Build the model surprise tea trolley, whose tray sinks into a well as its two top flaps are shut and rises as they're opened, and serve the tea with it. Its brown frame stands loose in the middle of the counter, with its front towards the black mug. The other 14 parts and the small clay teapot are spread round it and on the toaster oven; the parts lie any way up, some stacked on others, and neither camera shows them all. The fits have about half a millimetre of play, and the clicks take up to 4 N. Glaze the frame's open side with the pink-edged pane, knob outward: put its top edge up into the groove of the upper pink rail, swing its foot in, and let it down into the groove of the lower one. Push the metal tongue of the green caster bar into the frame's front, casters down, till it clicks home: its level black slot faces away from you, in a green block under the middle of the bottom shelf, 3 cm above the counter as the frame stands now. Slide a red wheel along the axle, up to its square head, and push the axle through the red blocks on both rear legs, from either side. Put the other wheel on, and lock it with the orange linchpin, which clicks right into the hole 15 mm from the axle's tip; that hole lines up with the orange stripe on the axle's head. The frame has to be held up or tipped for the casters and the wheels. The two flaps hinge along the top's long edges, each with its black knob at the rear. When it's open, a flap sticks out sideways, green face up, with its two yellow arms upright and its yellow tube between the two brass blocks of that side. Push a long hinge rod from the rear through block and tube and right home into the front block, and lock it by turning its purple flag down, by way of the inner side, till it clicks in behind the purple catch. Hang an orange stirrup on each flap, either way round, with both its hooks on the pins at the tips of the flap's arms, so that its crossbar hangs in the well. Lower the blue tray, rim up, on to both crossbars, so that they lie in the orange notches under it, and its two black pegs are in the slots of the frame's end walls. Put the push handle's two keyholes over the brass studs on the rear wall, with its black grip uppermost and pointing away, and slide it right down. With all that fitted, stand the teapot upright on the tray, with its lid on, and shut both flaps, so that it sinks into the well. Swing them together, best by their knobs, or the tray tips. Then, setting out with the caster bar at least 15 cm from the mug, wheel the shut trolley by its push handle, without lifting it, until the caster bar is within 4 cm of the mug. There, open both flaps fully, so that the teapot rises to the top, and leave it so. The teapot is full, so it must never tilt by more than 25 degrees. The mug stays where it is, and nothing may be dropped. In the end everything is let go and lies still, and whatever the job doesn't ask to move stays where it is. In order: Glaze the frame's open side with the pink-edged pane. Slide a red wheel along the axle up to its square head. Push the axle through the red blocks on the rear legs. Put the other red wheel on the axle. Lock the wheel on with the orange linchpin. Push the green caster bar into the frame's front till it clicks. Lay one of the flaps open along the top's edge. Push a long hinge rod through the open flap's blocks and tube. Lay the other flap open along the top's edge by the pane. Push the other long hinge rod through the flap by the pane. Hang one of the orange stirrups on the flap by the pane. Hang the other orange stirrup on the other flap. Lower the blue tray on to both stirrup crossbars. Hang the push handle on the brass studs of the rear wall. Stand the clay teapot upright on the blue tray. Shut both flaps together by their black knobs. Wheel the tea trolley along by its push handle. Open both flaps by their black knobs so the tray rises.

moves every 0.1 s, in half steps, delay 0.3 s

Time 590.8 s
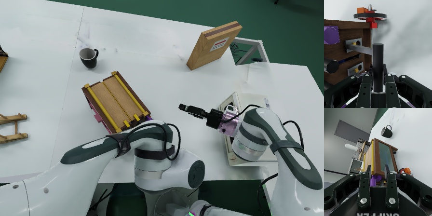C563 R549653320414528543542587527033e591585184 L515681285469586541552552432020e429583218

L488506497498510501490
L478506513496510501490
L469506526496510501490
L462506538496508501490
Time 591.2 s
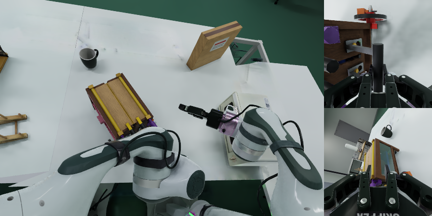C563 R549653320414528543542587527033e591585184 L516681283471585543550552430020e429583216

L458506546496508501490
L457506549496506501490
L457506549496506501490
L460506548498506501490
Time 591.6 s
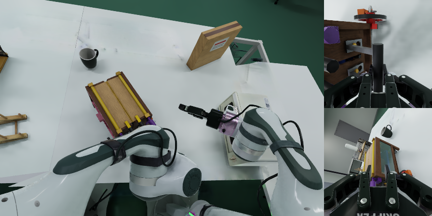C563 R549653320414528543542587527033e591585184 L514681285472585544548552430020e427582215

L460506546
L463506545
L463506545
L462506547
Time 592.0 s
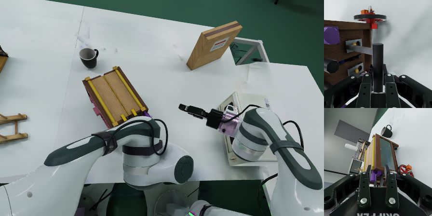C563 R549653320414528543542587527033e591585184 L509681292472586544548552429020e426582215

L462506548498506501490
L462506548498506501490
L462506548498506501490
L462506548498506501490
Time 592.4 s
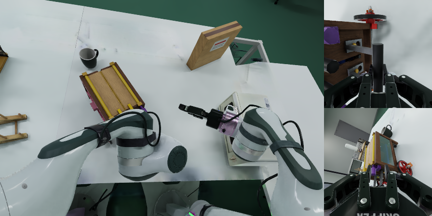C563 R549653320414528543542587527033e591585184 L505681298472586543548552429020e425582215

L462506547498506501490
L464506547498506501490
L471506534498506501490
L474506531498506501490
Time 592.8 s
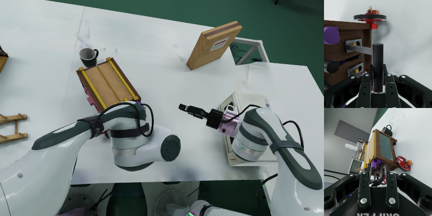C563 R549653320414528543542587527033e591585184 L501681305472586543549552429020e424582216

L477506529498506501490
L477506527498506501490
L480506524498506501490
L482506523498506501490
